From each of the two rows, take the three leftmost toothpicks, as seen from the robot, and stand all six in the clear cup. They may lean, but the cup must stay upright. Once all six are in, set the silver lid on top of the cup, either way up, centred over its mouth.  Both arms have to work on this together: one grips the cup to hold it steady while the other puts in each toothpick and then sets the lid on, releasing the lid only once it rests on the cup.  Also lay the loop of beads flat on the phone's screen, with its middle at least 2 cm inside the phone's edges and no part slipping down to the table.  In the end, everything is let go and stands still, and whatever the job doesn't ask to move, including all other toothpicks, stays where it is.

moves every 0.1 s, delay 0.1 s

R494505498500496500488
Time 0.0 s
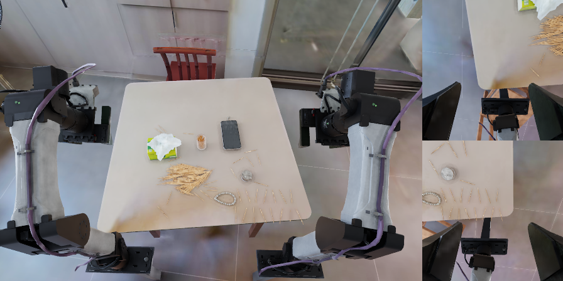C556 R575645344500589546600501499087 L413645346501588547600501497087

R488509495499492499488
R471521489499482499493
R456526484501473498500
R443531478502465498500
R438533479503461498500
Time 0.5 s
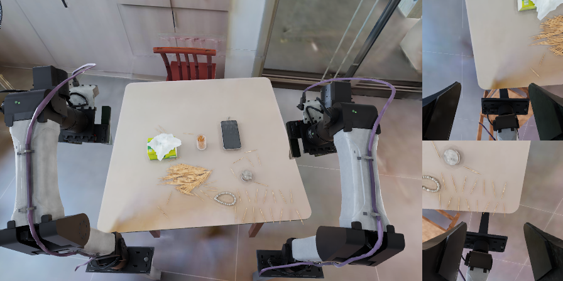C556 R566656340493592538599500517076 L413645346501588547600501497087

R436537482503459499500
R437539483502459500500
R436540484502460500500
R436539484502460501500
R436542485502461502500
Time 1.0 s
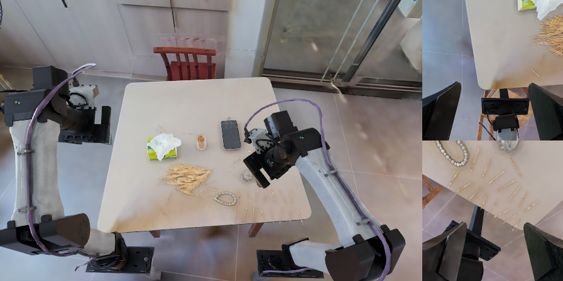C556 R540675330479595524575500566076 L413645346501588547600501497087

R437546488501462502500
R446553498500470502500
R454557506500476502500
R469550515502486504500
R477541519503491505500
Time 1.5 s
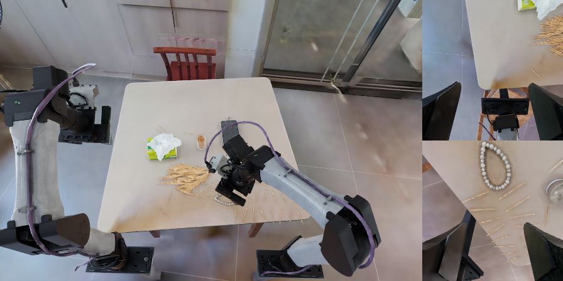C556 R521697326474596510542502591075 L413645346501588547600501497087

R483527517504495505500
R486518514503497505500
R490509508502498504500
R493505503500498503500
R496503500499498502500
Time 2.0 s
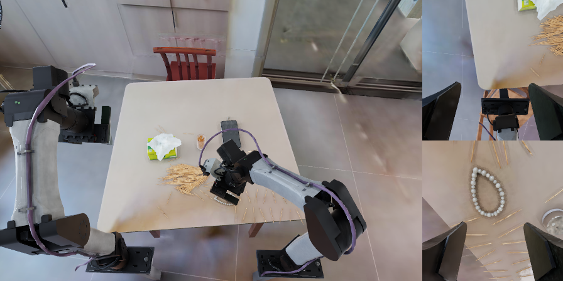C556 R517706331471595512538500593075 L413645346501588547600501497087

R498503497
R498503497
R499503497
R499503497
R500502497
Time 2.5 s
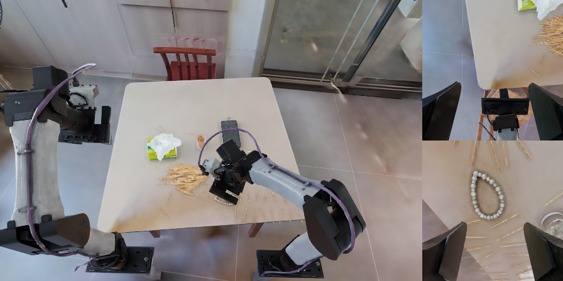C556 R516707331470595512537500593075 L413645346501588547600501497087

R500501498
hold
hold
hold
R497507499500499500500
R493514499500498500500
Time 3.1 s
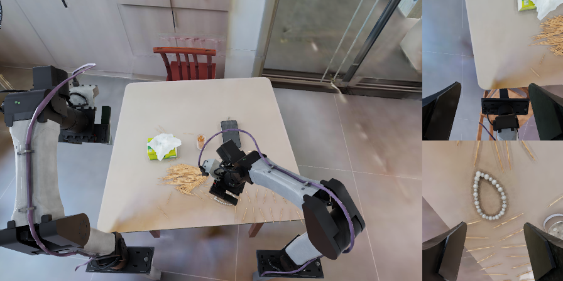C556 R516707331469595511536501593075 L413645346501588547600501497087

R490520499
R488522499501497500500
R488518500502497501500
R489514501502498501500
R492510503
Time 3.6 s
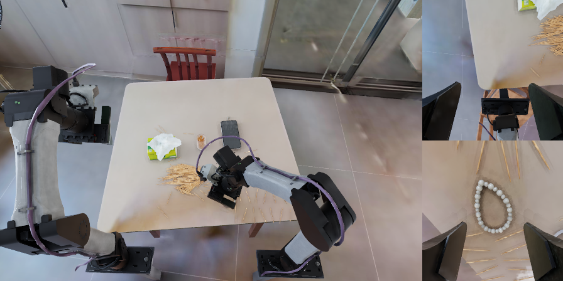C556 R514715330470595508534503594075 L413645346501588547600501497087

R494508502
R495507501
R496506500
R496506500
R497506499
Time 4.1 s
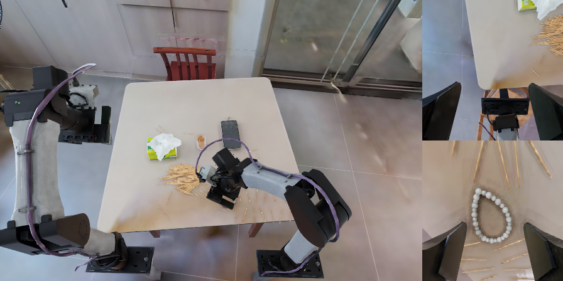C556 R513718331469595509534502594075 L413645346501588547600501497087

R497505499
R497506499
R497506499
R497506499
R497506499 L508504502502500500475
R497506499 L515508505505501500475
R497506499501499500461 L535516511512502499486
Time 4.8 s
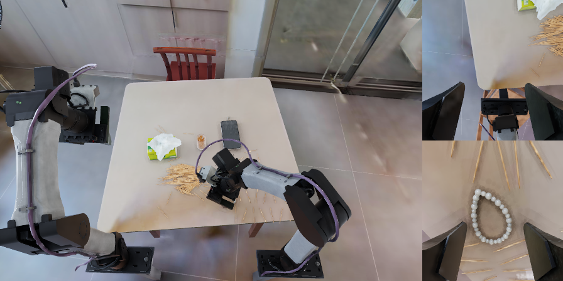C556 R513719331469595509534502594075 L415646347502589546600500497070

R497506499501499500461 L549516516520501500500
R498498496499499500476 L561516523528501500500
R499490495499500500487 L565515532533498498500
R500469503499503500487 L565516540535496497500
R500449511499506500487 L566515544536495495500
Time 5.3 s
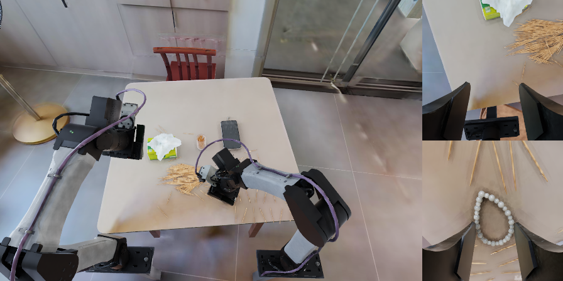C556 R513719332469594511533500594050 L439663347508582557599501485063

R501444540500517501490 L567511547538494494500
R504450562502527502490 L568507547539494493500
R513470574500536501490 L569503548540494491500
R517489574497539498490 L570506549539494490500
R517495574496540497490 L564514550539494490500
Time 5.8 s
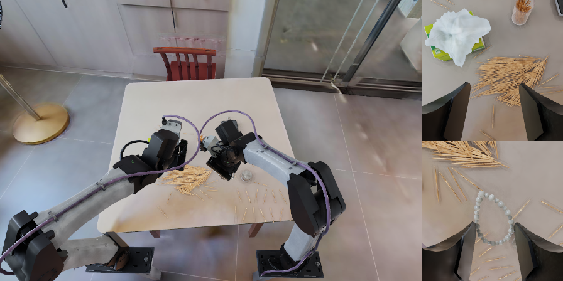C556 R513704353468592521555500583050 L469680355514559579598505479063

R515492577498541498490 L560517551539495488500
R515487580500541498490 L539519553538495488500
R516487580501542498490 L524518555537496487500
R517490573500541498490 L511511549534497487500
R518494566498540498490 L503507544531498488500
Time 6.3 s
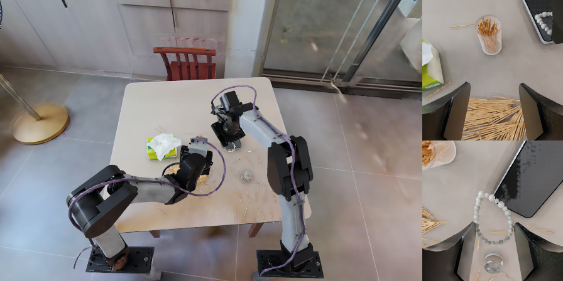C556 R516704388480592533587502549050 L487703369516534593598508480063

R518505544497532497490 L497493535526497489500
R518515527496525496490 L498479526522499490500
R517518503494517495490 L503470517518500491500
R513514498496511496490 L503474511513501494500
R511503498499508497490 L502481508508500496500
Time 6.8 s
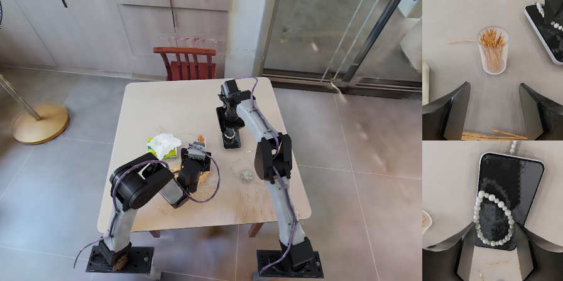C556 R519710405490593535598502522050 L487709378516514598599503484063

R510498500500506497490 L501486507506500498500
R508492504502505498490 L500490506505500499500
R508490505503505498490 L500490506504500499500
R508490506503505498490 L500492505503500499500
R508490505503505498490 L501495504
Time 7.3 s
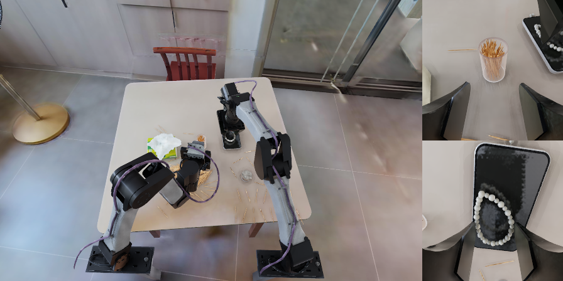C556 R520713403491594532598502520050 L487706379516509598599502484063

R507490505503504498490 L502496503
R505490504503503499490 L502498502
R503490503
R501490503
R499491502
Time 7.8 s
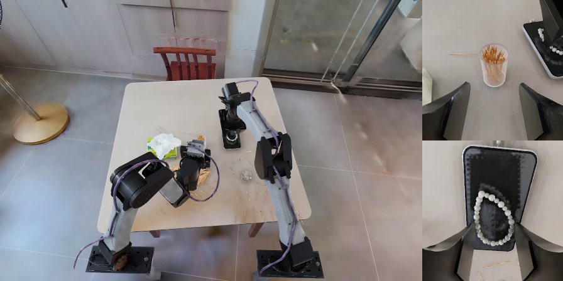C556 R522712404495594534599500516050 L487705380516507599599502484063

R499491502
R498491502
R498491501
R499491501
R499493501
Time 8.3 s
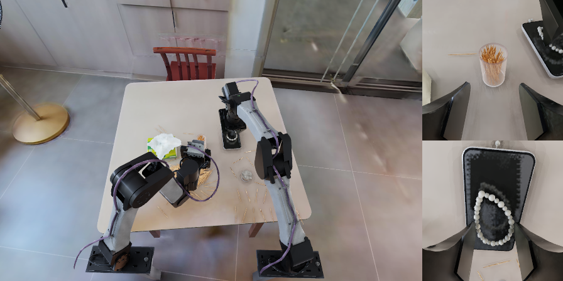C556 R522712404495594534599499515050 L487705380516507598599502484063

R499496500
hold
hold
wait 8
R499507501 L500504504501500500500
R499512501 L501508508502500500500
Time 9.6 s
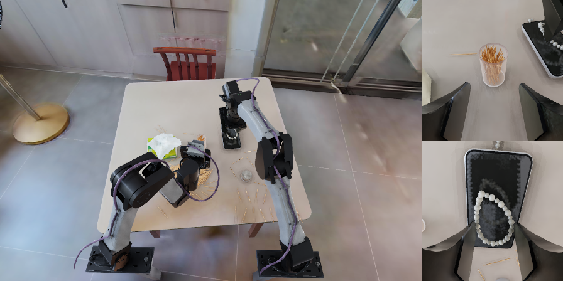C556 R522710404495593536599500515050 L487705380516507598599502484063

R498517502 L502514518505500499500
R498519502 L503515526508500498500
R498514503 L503509529509501498500
R498512503 L504501527509501498500
R499511501 L505491520508502498500
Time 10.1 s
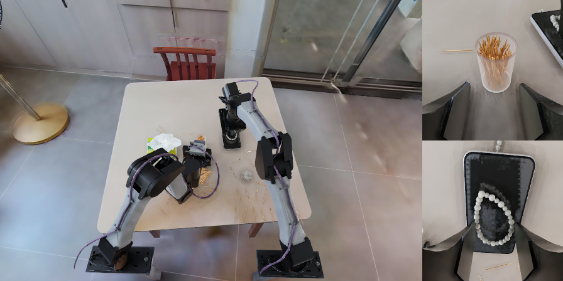C556 R521712405495593536599500515050 L487715388515506599599503485063

R499511500 L506490514507502498500
R499511499498499499516 L504493506505502499500
R499512499498499499516 L502495502503501500500
R500511499498499499513 L501495500
R500511499 L501494500
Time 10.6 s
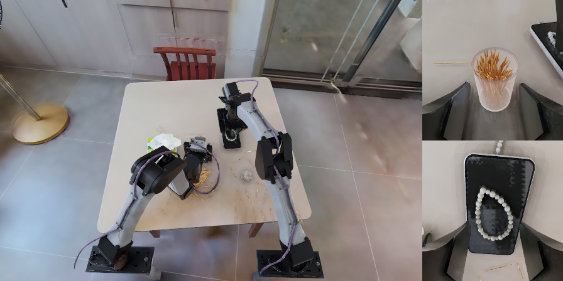C556 R521712405494593537599500515064 L489715393516501599599501484063

R500511499 L501494500
R500511499 L501494500
R500503499 L501494500
R500496499 L501495500
R501476494 L501497499
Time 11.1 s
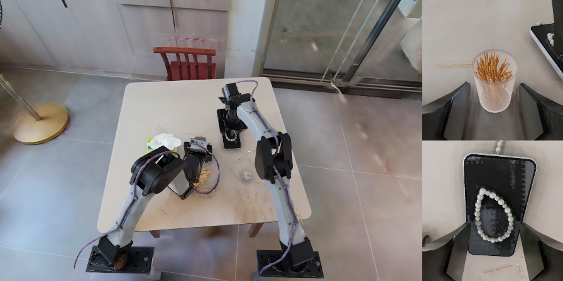C556 R521713406494593536599500515065 L489714393516500599599502484063

R503458486497500499500 L501498499
R506463459493499498500
R509474435490499497500
R511487413486498497500
R503477418492498499500
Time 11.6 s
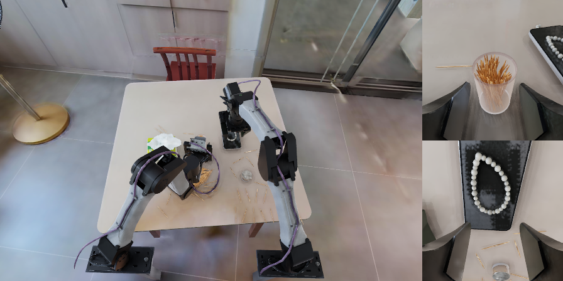C556 R525709392498597526599498516065 L489713393516499599599502484063

R498473428498499502460
R498478430498500502460
R501486427497500502476
R502492426496501502500
R502496430496501502500
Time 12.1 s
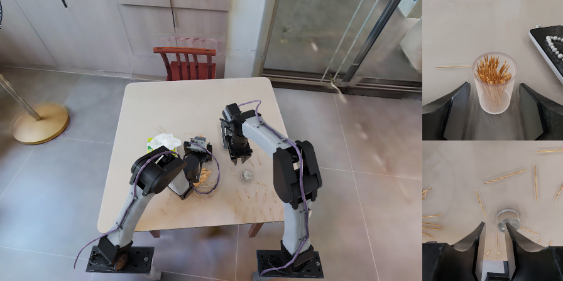C556 R526707360501599513598496521025 L489713393516499599599502484063

R500497436496501502500
R498505455498502503500
R498512469499502503500
R497512484501503503500
R496508492502502503500
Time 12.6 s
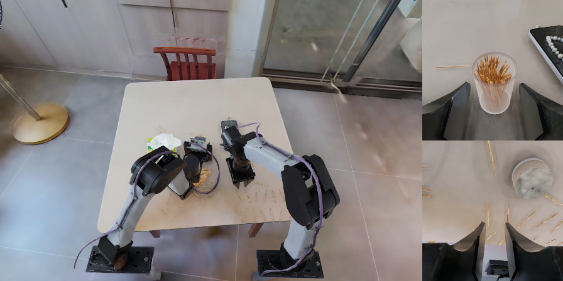C556 R527712339502600507598497522025 L489713393516499599599502484063

R495500497503502503500
R496496497502501503500
R497494495
R498494493
R499494492
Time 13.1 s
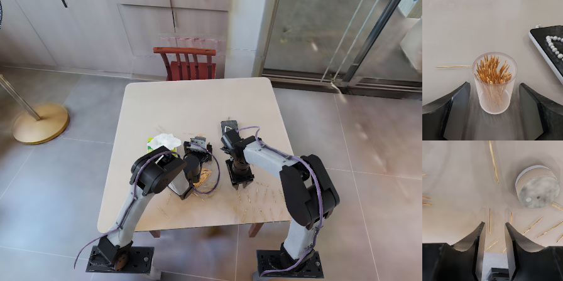C556 R527714340500600509598498521025 L489713393516499599599502484063

R499494492
R499493493
R499493496
R500495496
R502499496
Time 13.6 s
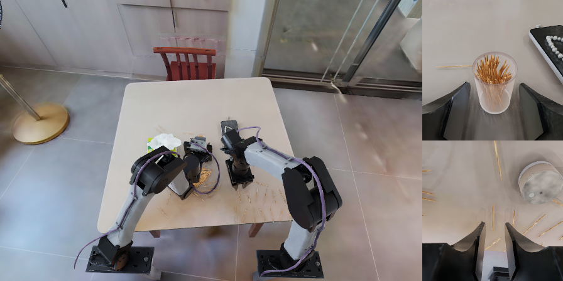C556 R526713339498599510598500521025 L489713393516499599599502484063

R502501496
R503501496
R502500497
R502500498
hold
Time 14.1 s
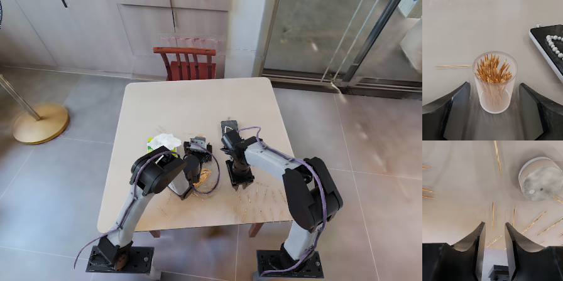C556 R526713338499600509598500520025 L489713393516499599599502484063

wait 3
R499506500
R497513500
R497517501
R495518504
R494517507
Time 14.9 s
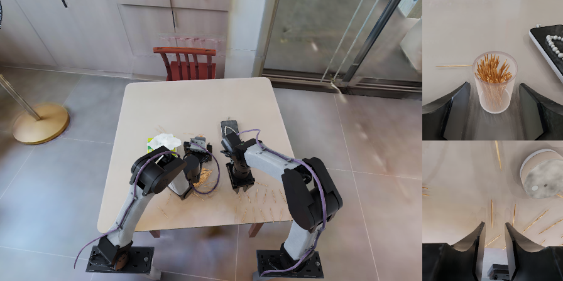C556 R527715336499600507598499521025 L489713393516499599599502484063

R494517507
R495517507
R496518506
R497518505
R497517505
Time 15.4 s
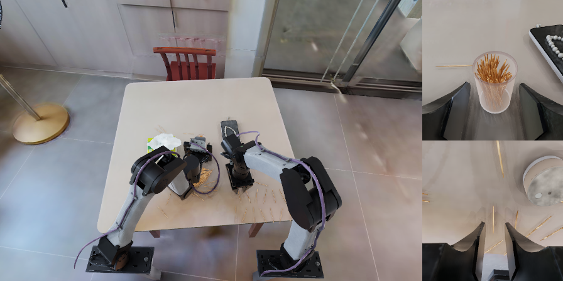C556 R526717337499600509598499521025 L489713393516499599599502484063

R497516505
R497516505
R497515505
R497514504
R497513504
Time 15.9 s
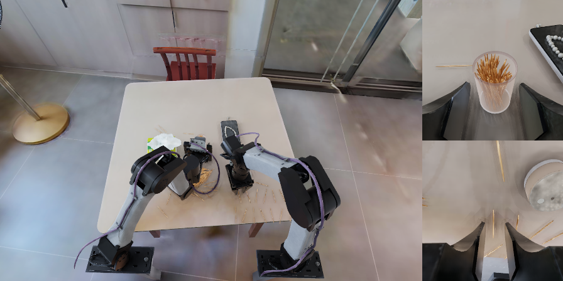C556 R526718337499600509598500521025 L489713393516499599599502484063

R497512504
R497512504500500500475 L500500500500500500471
R497512504500500500475 L500500500500500500471
R498510503500500500489 L500500500500500500482
R498508502 L500500501500500500493
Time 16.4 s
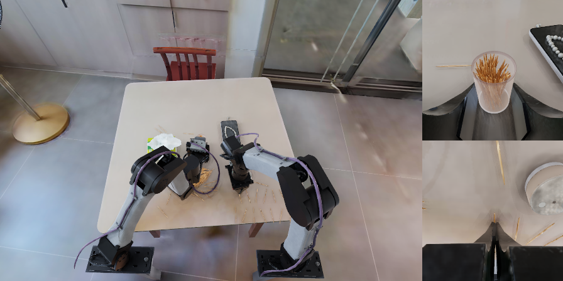C556 R526719337499600509598499521000 L489713393516499599599502484041

R498508502 L500500501500500500493
R498508502 L500499500500500500493
R498500502
R498492502
R496469507502498502500
R493446513506495505500
R486434526514488513500
R483429535521480520500
R482440540525475524500
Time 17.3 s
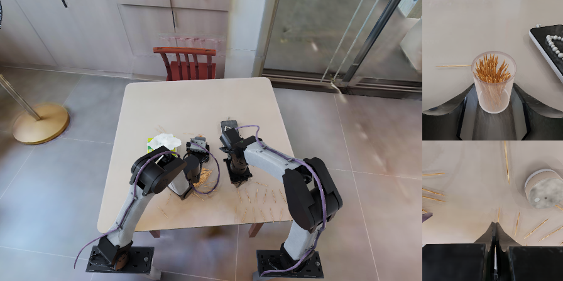C556 R523710342492599515596504526000 L489713393516499599599502484041

R480452547527473526500
R475461552530471528500
R472466552533470529500
R471466552535469530500
R469461554537469531500
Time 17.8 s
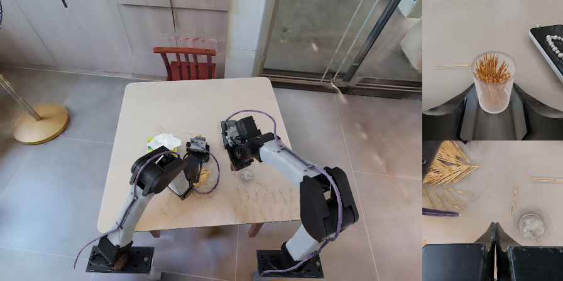C556 R518701355458585531582521554000 L489713393516499599599502484041

R466457558539469532500
R465460557539469532500
R466468553536470529500
R467470549535471528500
R467468546533475525500
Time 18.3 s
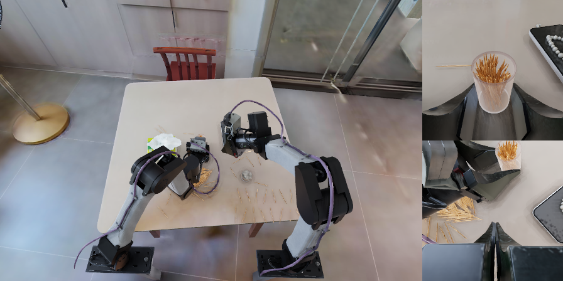C556 R509697373423553536553522582000 L489713393516499599599502484041

R467463546532479522500
R472459539529484517500
R479461531524488513500
R487466521519492509500
R494472516515495507500
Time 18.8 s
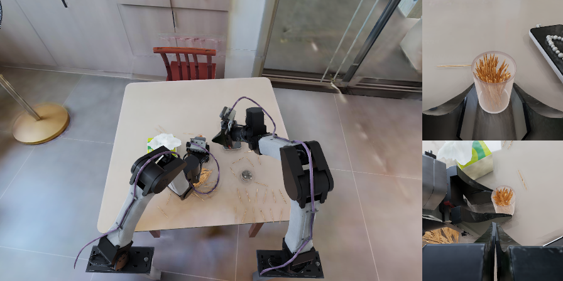C556 R499695385409529529533511594000 L489713393516499599599502484041

R497476512512497505500
R498479511510498504500
R499481511509498503500
R499482510508498503500
R499484509507499502500
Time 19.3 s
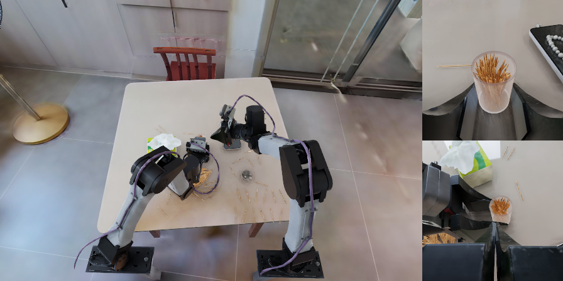C556 R498692386407525528531507595000 L489713393516499599599502484041

R499489506505499502500
R501495504503500501500
R501498503
R502499502
R502500502
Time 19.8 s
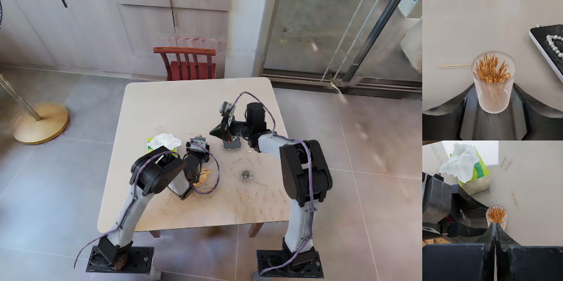C556 R498689387406521528529503596000 L489713393516499599599502484041

R501501501
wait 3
R509500498
R517498496
R535498483495505494525
R549498467489509489525
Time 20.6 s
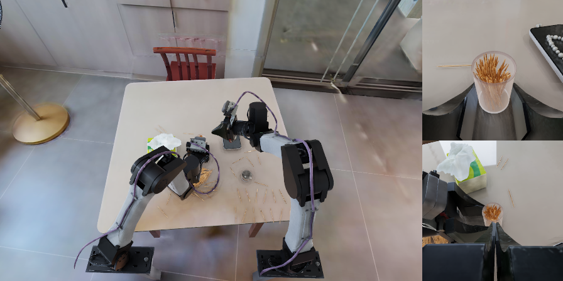C556 R501689389407521530531502595003 L489713393516499599599502484041

R546500450481515483519
R537499446477521478500
R527509445473525473500
R522523441467527471500
R522532438463529469500
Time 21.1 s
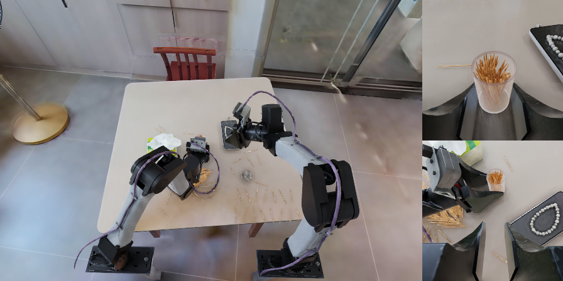C556 R514684376420544542550510586025 L489713393516499599599502484041

R526534437462531468500
R529528439464533468500
R530517442468533468500
R531512444470534468500
R532512443471534468500
